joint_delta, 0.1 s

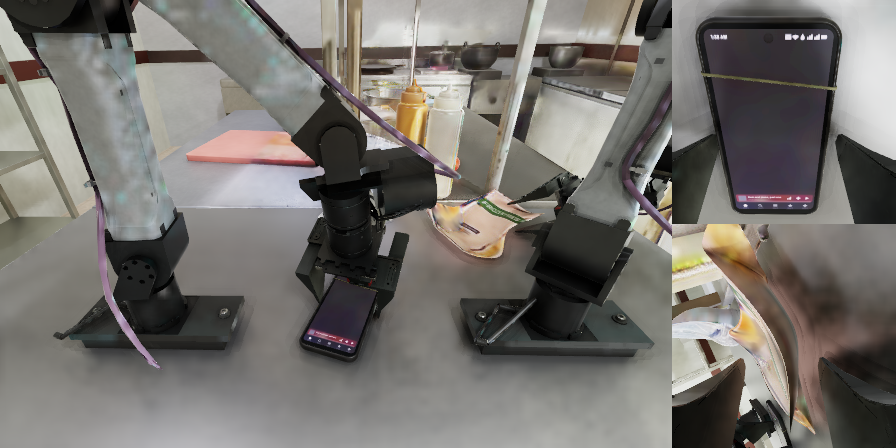R joints -47 110 49 -30 -60 -1, 273 -340 18, 63 59 -50, -37 -34 -87, 55. L joints -84 92 47 -38 -16 -65, 44 2 3, 30 -10 -95, -31 -95 0, 87. Camera -318 4 339, 86 4 -50, 3 -100 -2

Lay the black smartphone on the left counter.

R505481479504498512499 L499498491501501498500
